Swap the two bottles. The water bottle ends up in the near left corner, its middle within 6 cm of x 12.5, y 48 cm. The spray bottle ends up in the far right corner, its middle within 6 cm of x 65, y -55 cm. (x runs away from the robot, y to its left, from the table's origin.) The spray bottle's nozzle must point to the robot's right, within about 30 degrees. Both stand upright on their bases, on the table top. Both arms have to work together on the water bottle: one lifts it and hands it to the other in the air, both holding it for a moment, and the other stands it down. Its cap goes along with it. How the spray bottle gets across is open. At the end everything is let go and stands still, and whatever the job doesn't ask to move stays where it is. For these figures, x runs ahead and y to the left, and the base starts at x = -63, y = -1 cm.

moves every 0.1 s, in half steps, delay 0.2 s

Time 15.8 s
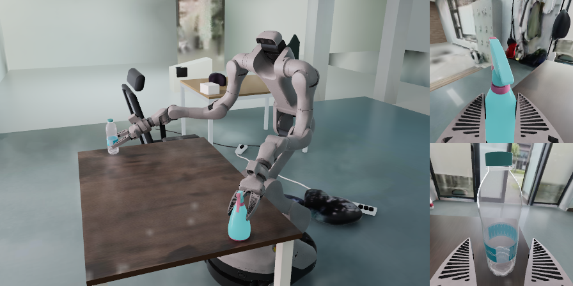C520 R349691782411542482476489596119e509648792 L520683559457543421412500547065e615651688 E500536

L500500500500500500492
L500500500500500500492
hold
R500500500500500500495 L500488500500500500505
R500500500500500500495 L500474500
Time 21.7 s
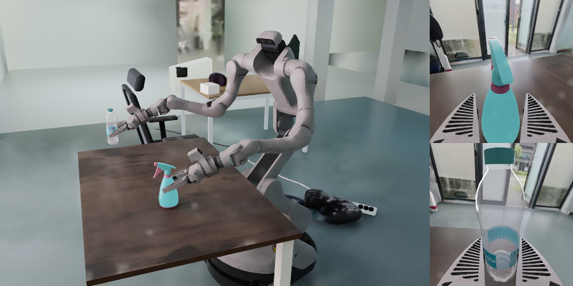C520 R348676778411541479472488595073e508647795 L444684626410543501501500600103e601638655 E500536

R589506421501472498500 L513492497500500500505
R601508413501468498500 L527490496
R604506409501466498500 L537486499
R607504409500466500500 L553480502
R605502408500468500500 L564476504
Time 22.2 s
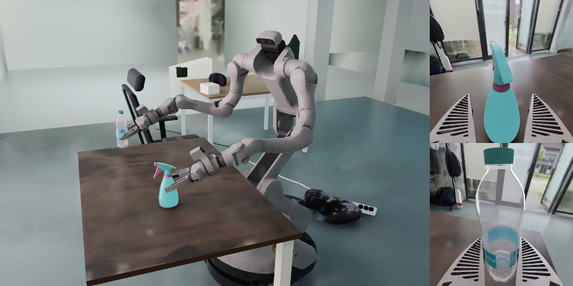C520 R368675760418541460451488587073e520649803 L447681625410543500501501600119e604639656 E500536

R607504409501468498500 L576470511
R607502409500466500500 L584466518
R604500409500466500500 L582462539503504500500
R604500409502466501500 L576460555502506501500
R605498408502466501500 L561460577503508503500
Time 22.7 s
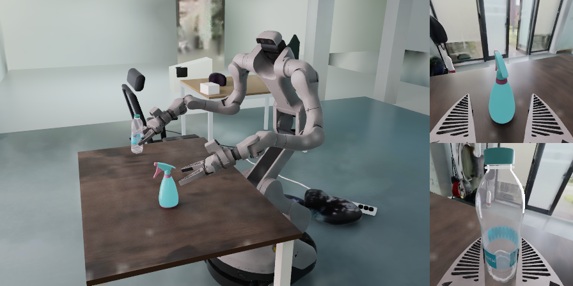C520 R394675737433541438428488569073e531648811 L464672626409542500501501600119e619639658 E500536

R604500409500468500500 L548462586503508503500
R604498409500468500500 L539460594502508504500
R603498411502466501500 L534460593502508504500
R603496411502466501500 L533460592502506504500
R600496411502466501500 L531460591502506504500
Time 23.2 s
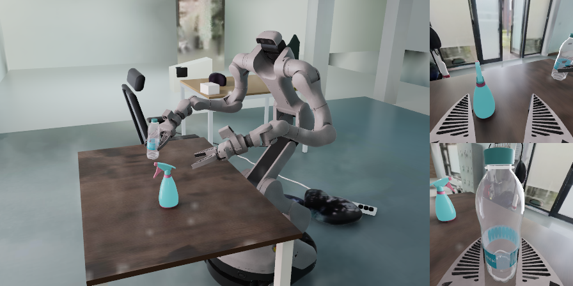C520 R420674714454541421412489545073e535647817 L476661644408539505506501600119e634639666 E500536

R598496413502468501500 L531460591502508504500
R595492410500468503500 L532460587502506504500
R591492412500468503500 L530464577502506501500
R585490417499470504500 L526470569502506501500
R567490431499476504500 L521476553
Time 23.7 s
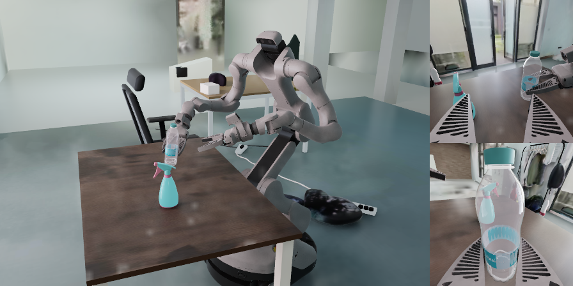C520 R444674694477542412403490521073e532646818 L482651663407535510511502599119e642638674 E500536

R554494444500480503500 L517482545502502501500
R535496461500486503500 L512488536
R520498473500490503500 L508492525502502501500
R507500485 L505498512
R499498494 L502500504
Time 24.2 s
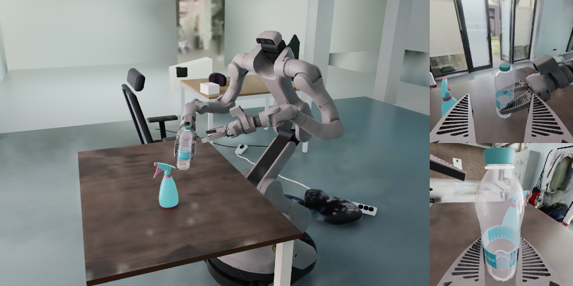C520 R463673677496541409401489500073e526647815 L487644676407533513514502599119e647637678 E500536

hold
hold
hold
hold
hold
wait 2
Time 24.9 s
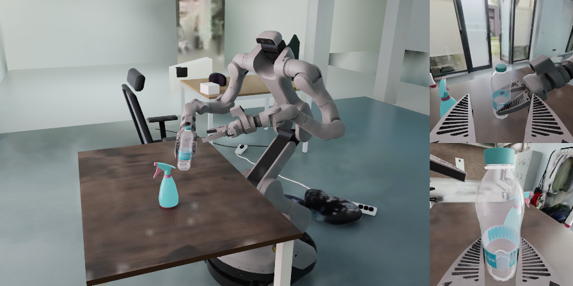C520 R463673676497541409401488498073e525647814 L487644677407533513514501599119e647638679 E500536

hold
L490502502500502500495
L479504503500502500495
L458512504498500499489
L442518501498498499489
L428518500498498499492
L418520499
L422516497
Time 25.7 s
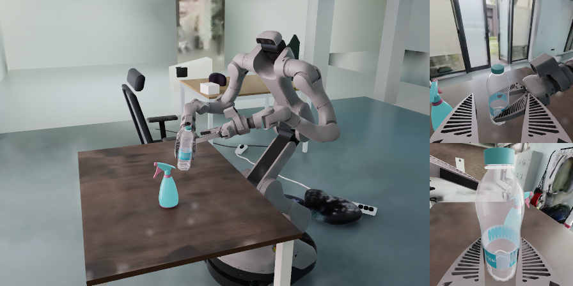C520 R463673676497541409401488498073e525647814 L480647680407534514516501599104e640640676 E500536

L429514495
L449510496
L464506496
L481502495
L491500495
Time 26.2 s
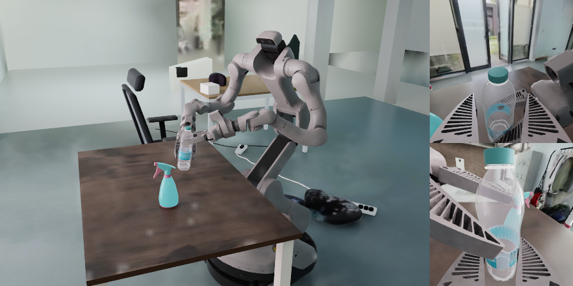C520 R463673676497541409401488498073e525647814 L463651681407534514516502599102e623645671 E500536

L497500497
L497500497
L498500496
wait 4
L500500500500502500495
L500500500500502500495
L500500503500502500489
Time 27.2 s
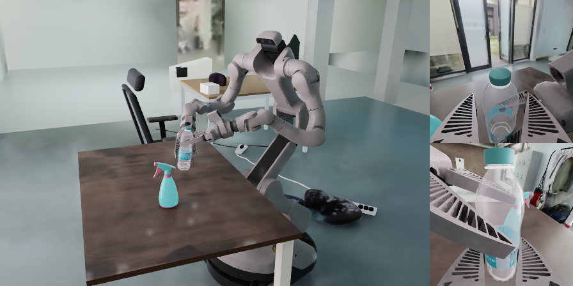C520 R463673676497541409401488498073e525647814 L461652680407534513515502599101e621645671 E500536

L500498503500500500489
L500500503500500500489
L500500500500500500489
L500502500500500500489
L500500500500500500489
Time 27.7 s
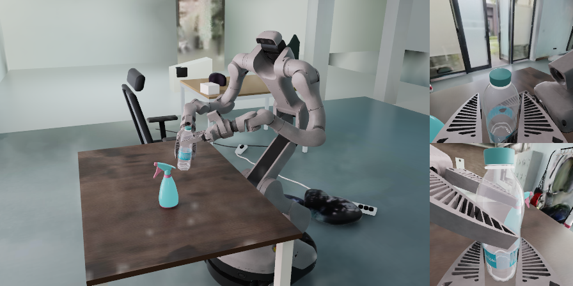C520 R463673676497541409401488498073e525647814 L461651680407534514515502599081e621645670 E500536

L500500500500500500489
L500500500500500500489
L500502500500500500489
L500502500500500500495
L500500500500500500495
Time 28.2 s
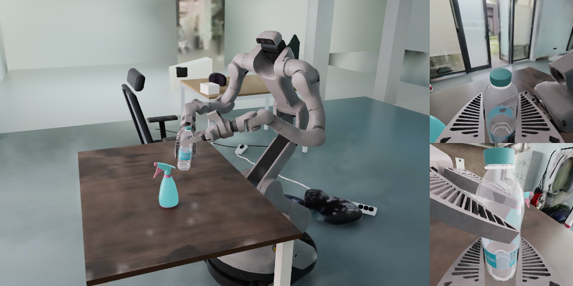C520 R463673676497541409401488498073e525647814 L461651680407534514515502599070e621645670 E500536

L500500500500500500495
L500500500500500500505
hold
hold
R498500499500500500540
R498500499500500500540
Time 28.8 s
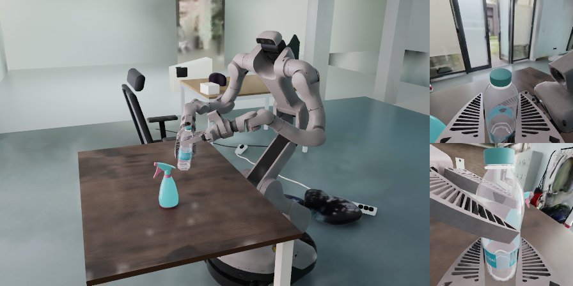C520 R463673676497541409401488498072e525647814 L461651680407534514515502599070e621645670 E500536

R500502497500500500532
R501502498501500498511 L501500498
R498500499500500500505 L500500487
L499500476
L498500452
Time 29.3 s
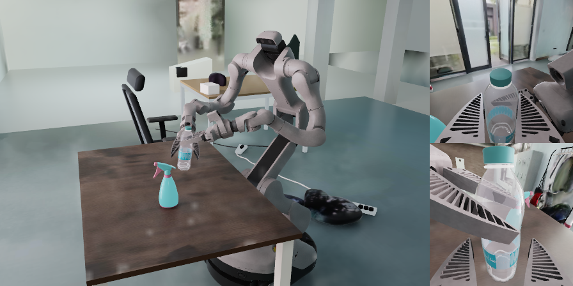C520 R463673676497541409401488498118e524647814 L461652680407534514515502599070e622645670 E500536

L497498432
L514500405500492500500
L532500389500484500500
L560508391500474500500
L574516398503470500500
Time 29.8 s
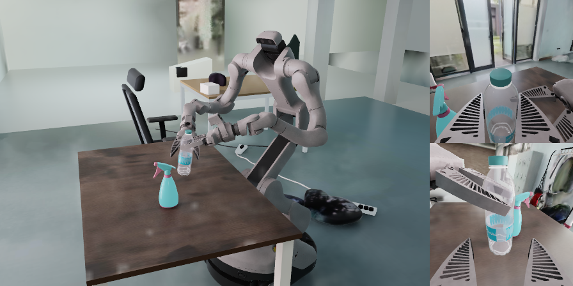C520 R463673676497541409401488498118e524647814 L463651663406534510511503599070e624643668 E500536

L583516400503466500500
L584514398503464500500
R498500496501502498500 L583514400500466500500
R496500492 L583514397500466500500
R489496478500504497500 L585514394500464500500
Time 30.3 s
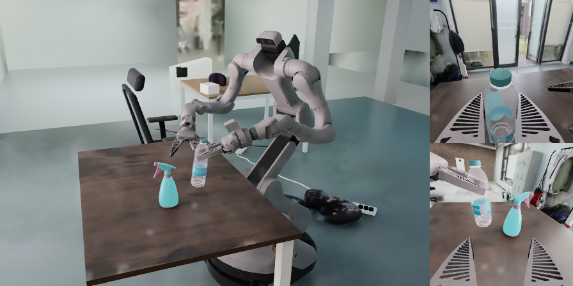C520 R463673676497541409401488498118e524647813 L482653635407534483483502599070e638642678 E500536

R484496469500506497500 L587512393500462500500
R479496456498508496500 L585512391500464500500
R474494450499510494500 L585510391500464500500
R469494440499512492500 L586512390501464498500
R465492432498514493500 L586514390501464498500
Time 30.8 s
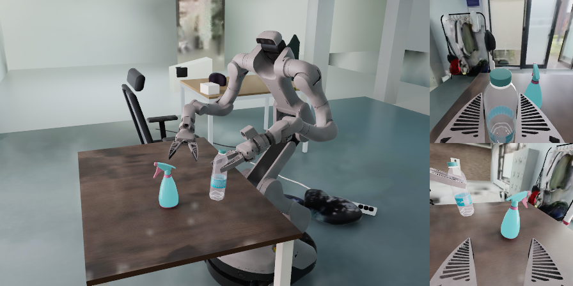C520 R461673669494542409400491502118e522649807 L503656608417533456454503589070e644642690 E500536

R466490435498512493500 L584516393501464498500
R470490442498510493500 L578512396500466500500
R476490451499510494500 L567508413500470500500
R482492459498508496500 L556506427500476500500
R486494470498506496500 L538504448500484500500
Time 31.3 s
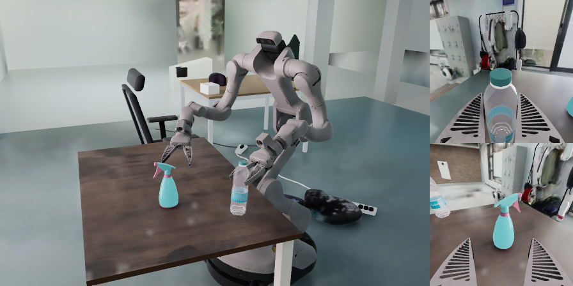C520 R454673655488542410401498512118e519651792 L523658583433534434430503572070e641645695 E500536

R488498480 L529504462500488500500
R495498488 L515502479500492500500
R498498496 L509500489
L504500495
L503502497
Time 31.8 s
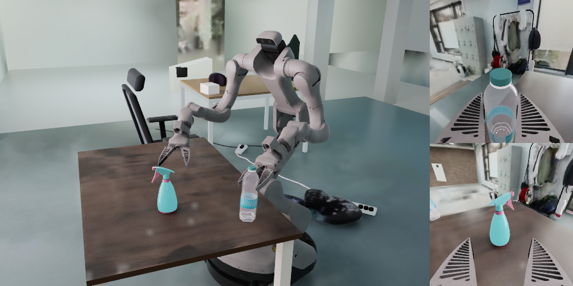C520 R451672649486542410401500516118e518651786 L530659573440533427423502564070e638646696 E500536

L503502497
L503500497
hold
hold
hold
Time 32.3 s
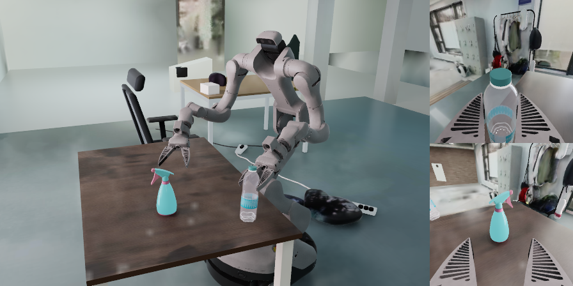C520 R451672649486542410401500516118e518651785 L530659573441533426423502563070e638646696 E500536

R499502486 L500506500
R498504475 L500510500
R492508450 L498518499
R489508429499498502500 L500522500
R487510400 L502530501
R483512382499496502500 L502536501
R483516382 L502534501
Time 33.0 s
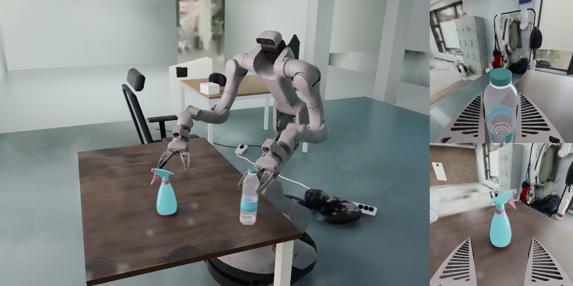C520 R451676638486543411401500515118e516649777 L530663573441533426422502563070e638646696 E500536

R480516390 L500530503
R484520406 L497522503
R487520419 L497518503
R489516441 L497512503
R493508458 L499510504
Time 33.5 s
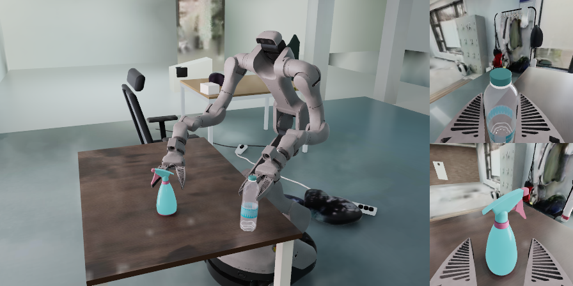C520 R448683613488543410401500514118e511643757 L530669572442534426422502563070e638646698 E500536

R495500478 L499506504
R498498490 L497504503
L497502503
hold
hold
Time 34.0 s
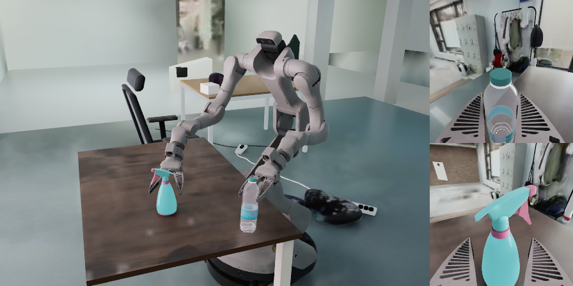C520 R447685606488542410401500513118e509638749 L530671572442533426422503563070e638646698 E500536

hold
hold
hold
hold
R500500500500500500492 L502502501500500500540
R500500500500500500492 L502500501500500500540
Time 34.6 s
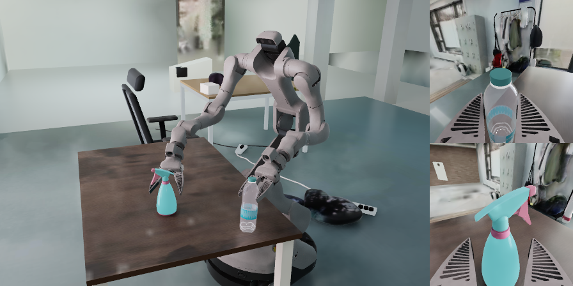C520 R446685606488542410401500513118e509638749 L530671573441533426422502563070e639646698 E500536

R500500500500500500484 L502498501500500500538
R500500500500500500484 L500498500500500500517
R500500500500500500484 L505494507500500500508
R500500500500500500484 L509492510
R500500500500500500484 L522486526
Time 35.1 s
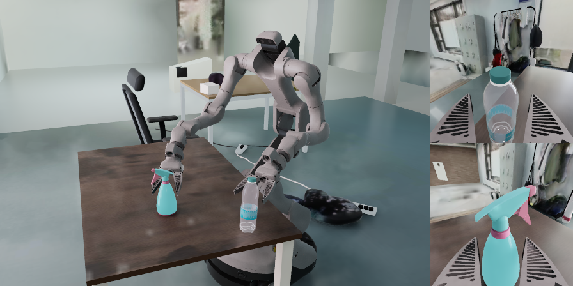C520 R446685606488542410401500513092e509638749 L530671573441533426422502563119e639646699 E500536

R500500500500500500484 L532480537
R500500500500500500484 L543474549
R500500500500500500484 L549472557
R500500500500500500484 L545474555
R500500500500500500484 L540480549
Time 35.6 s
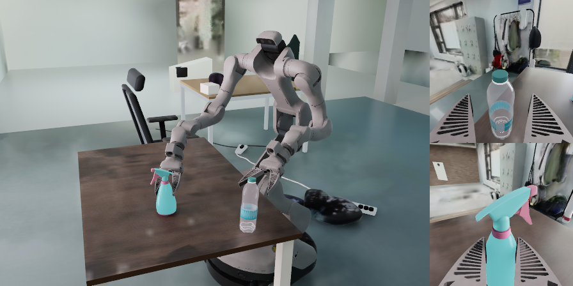C520 R446685606488542410401500513064e509638749 L536665581441533426423503563119e645643706 E500536

R500500500500500500492 L529486534
R500500500500500500492 L521492525
R500500500500500500492 L511496512
L505496504
L500494500
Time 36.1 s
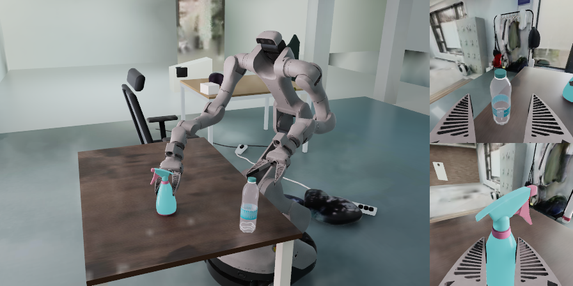C520 R446685606488542410401500513064e509638749 L544661590441534426423503563119e651638716 E500536

L500496500
hold
hold
hold
hold
hold
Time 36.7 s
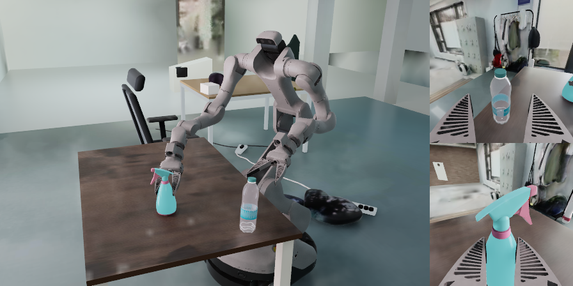C520 R446685606488542410401500513064e509638749 L544661591441534427423503563119e652637716 E500536

hold
R500488500
R500476500
R490456512500502500490
R481444526500506500490
R455458561500516500490
R435480591500522500490
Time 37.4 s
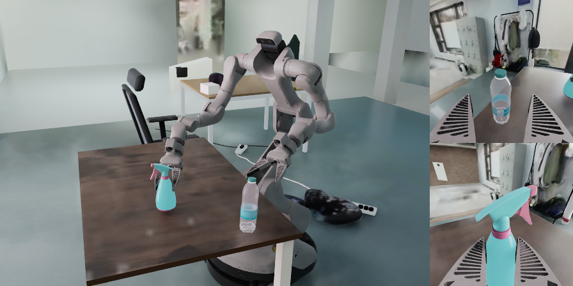C520 R446680606487542410401499514064e509639750 L544661591441534426423502563119e652637716 E500536

R422502612501526498490
R421510617501528498490
R423512615501528498490
R424512614500528497490
R424510614500528497490
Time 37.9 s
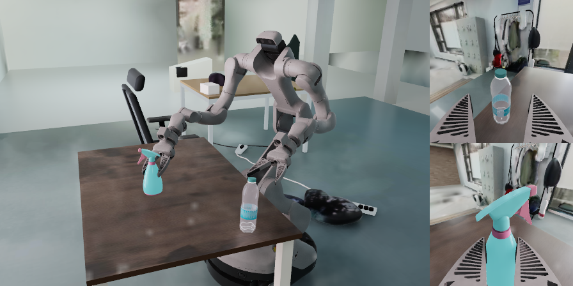C520 R430672627470541414405498532063e512645761 L544661591441534426422502563119e652637716 E500536

R427510613500526497490
R427508613500526497490
R424508614501528498490
R424508611501528498490
R424508611500528497490
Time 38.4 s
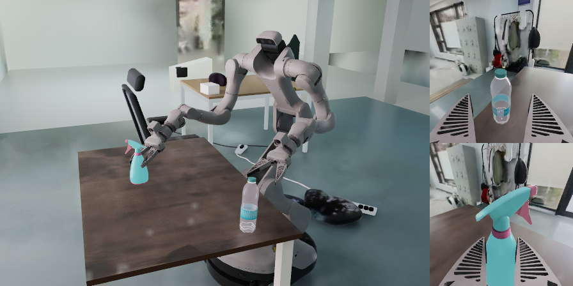C520 R407673658448541425418499557063e517649770 L544661591441534426422502563119e652637716 E500536

R424506611500526497490
R425506609498526499490
R425504609498528499490
R423504608498528499490
R425504606498526499490
